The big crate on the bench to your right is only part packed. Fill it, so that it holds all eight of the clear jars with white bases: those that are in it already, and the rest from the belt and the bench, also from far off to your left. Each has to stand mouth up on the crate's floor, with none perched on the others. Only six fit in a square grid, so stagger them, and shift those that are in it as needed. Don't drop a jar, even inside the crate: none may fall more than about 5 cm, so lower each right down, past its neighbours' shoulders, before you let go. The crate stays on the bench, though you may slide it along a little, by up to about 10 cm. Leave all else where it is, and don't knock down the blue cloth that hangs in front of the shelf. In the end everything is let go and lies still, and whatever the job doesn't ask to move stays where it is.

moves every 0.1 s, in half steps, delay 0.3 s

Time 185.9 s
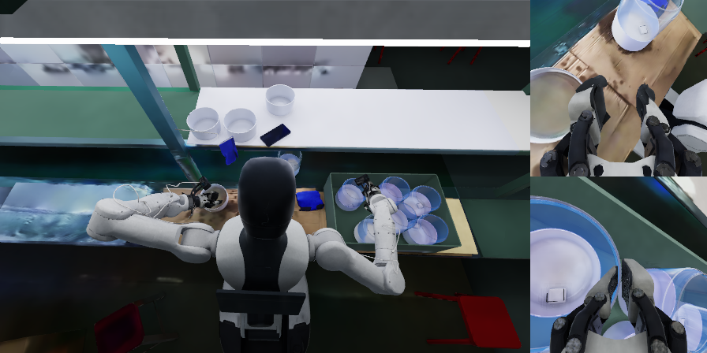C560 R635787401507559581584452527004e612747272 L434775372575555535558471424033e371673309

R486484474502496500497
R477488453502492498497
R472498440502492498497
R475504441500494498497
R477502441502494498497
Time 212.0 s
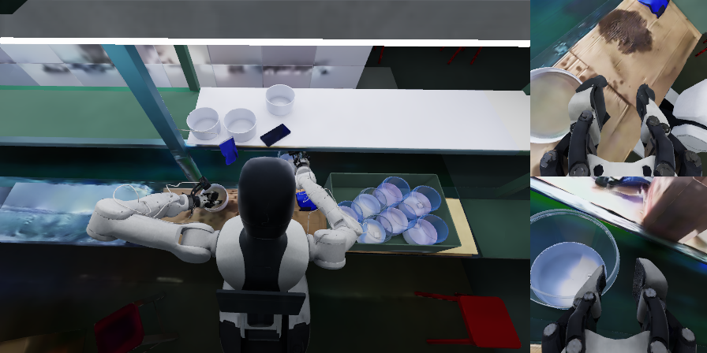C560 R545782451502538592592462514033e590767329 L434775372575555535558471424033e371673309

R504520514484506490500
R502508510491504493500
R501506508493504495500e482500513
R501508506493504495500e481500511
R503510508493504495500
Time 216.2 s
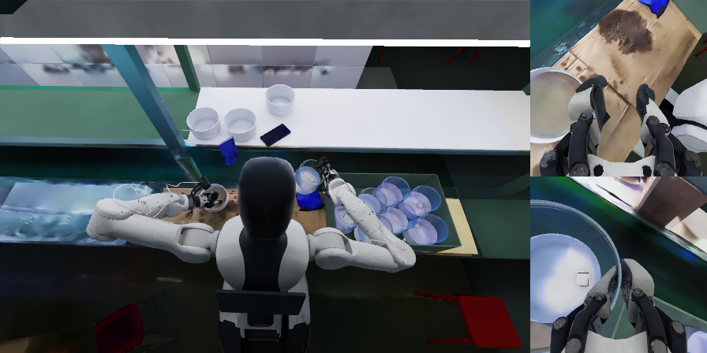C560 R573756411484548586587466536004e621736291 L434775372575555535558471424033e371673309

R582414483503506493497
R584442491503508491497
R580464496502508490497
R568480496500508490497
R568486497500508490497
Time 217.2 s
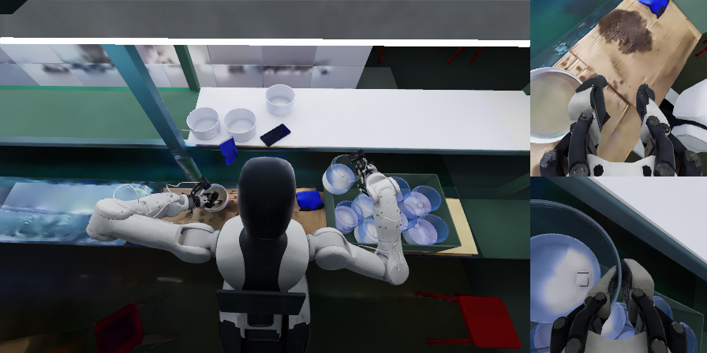C560 R607732403496551586585456530003e618743284 L434775372575555535558471424033e371673309

R536498498499504494497
R526500500
R522500501502502498497
R518498499501502496497
R518498499
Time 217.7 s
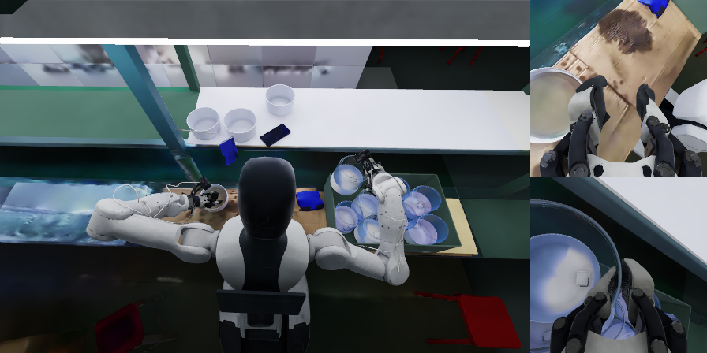C560 R615732403501552585583452528003e618743284 L434775372575555535558471424033e371673309

R518498499500502498497
R518498499
R514498500500502498497
R508498501
R504498501
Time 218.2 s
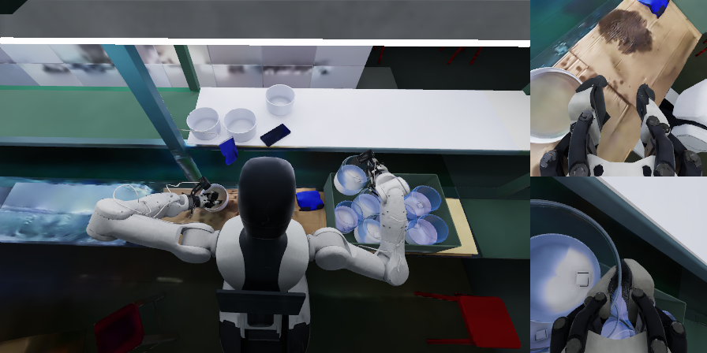C560 R619732403503552585582450527003e618744284 L434775372575555535558471424033e371673309

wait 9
R499508496
R499518492
R497546494
R498568500
R496574501
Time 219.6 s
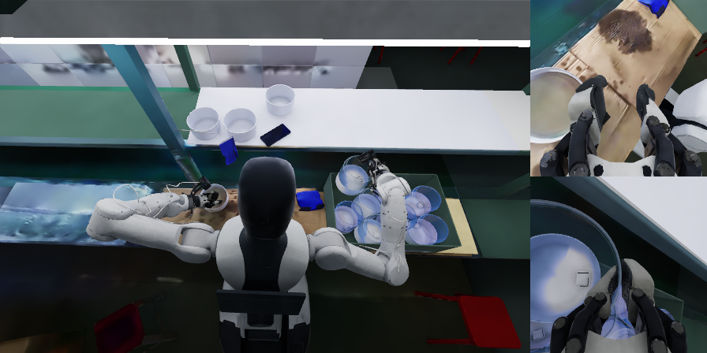C560 R621733402505552585582449526003e617745283 L434775372575555535558471424033e371673309

R496574501
R496576501
R496574501
R498574500
R500576500
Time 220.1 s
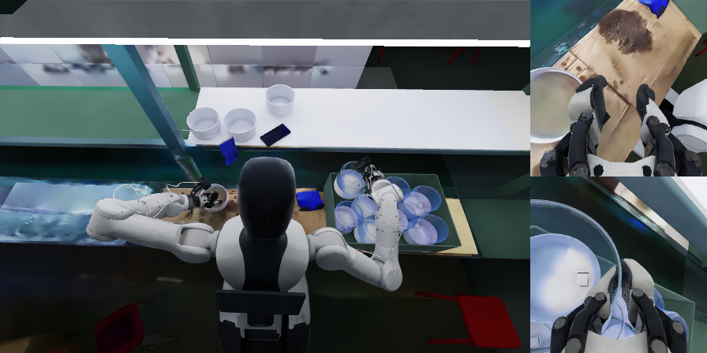C560 R621747403505551586582448526003e613750279 L434775372575555535558471424033e371673309

R500574498e476528488
R498574500e476526490
R498570502
R498566502
R498544500
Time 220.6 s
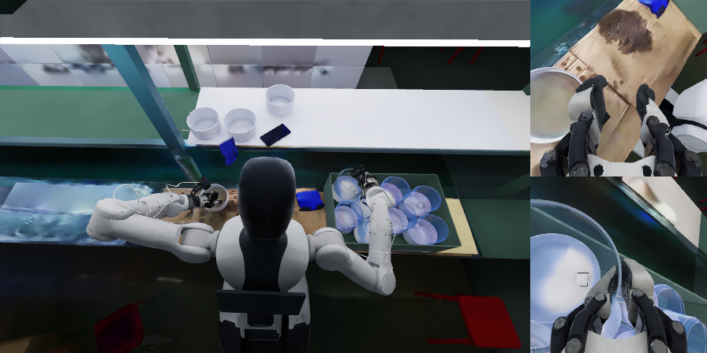C560 R622766403505552586581448526003e608756274 L434775372575555535558471424033e371673309

R498536500
R498534500
R498536498
R498530500
R498524500
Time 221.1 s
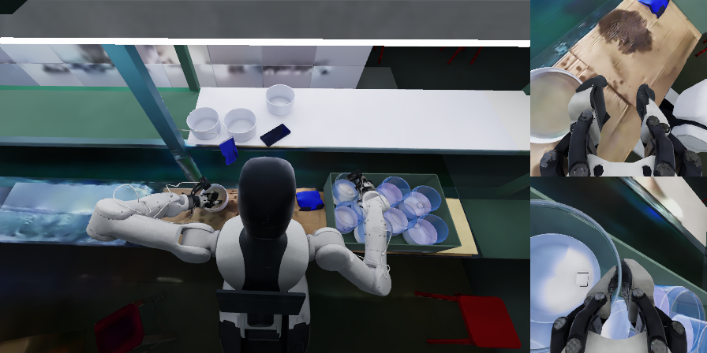C560 R622778404505552586582449526003e605758273 L434775372575555535558471424033e371673309

R498520500
R498516500
R498516500
R498516500
R496514501
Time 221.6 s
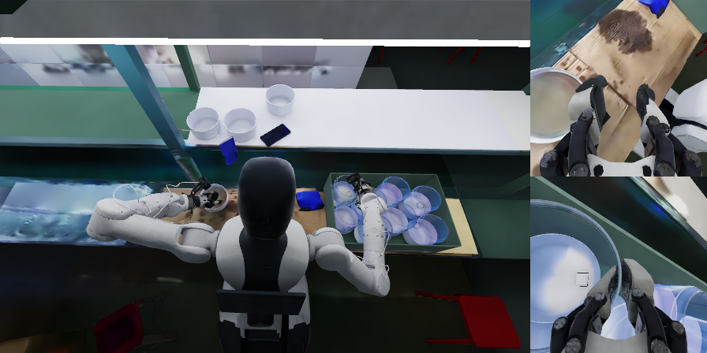C560 R623783404505552585582449527003e604759273 L434775372575555535558471424033e371673309

R496508501
R496502501
hold
hold
R498500500502500502531
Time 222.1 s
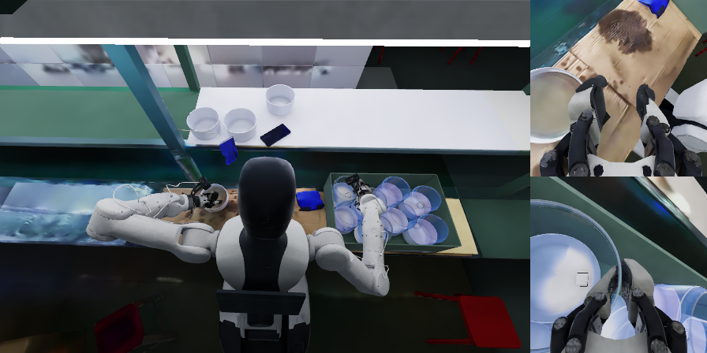C560 R623785404505552585582449527003e604759273 L434775372575555535558471424033e371673309

R498500500502500500531
R500502500500502500524
R500504498498500500506
hold
hold
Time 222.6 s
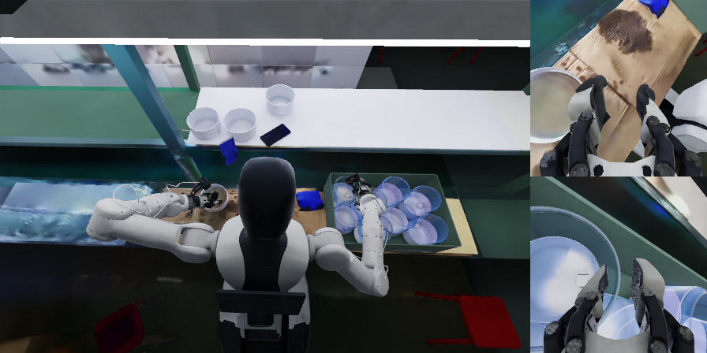C560 R622785404505551586582449526030e604760272 L434775372575555535558471424033e371673309

hold
R497480492
R489456483
R484434478
R482430474
